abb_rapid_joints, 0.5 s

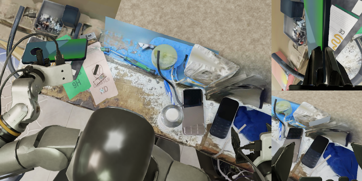R joints 22 -35 -69 -47 19 68 83, 165 -270 168, 74 34 -57, 41 -91 -2, 82. L joints 38 61 29 -55 22 46 -54, 194 284 86, 61 12 -78, -72 -31 -61, 4. Camera 27 -23 983, 18 5 -98, 30 -96 0
T_ROB_R: MoveAbsJ [21.8,-35.4,-68.9,-46.6,18.7,67.6,82.6], vmax, fine, tool0;
T_ROB_R: g_MoveTo 81.8;
T_ROB_L: MoveAbsJ [38.3,61.2,28.7,-55.3,22.5,46.2,-54.1], vmax, fine, tool0;
T_ROB_L: g_MoveTo 3.9;

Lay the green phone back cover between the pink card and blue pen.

T_ROB_L: MoveAbsJ [45.1,60.4,30.5,-47.7,24.4,6.6,-42.0], vmax, fine, tool0;
T_ROB_L: g_MoveTo 0.0;
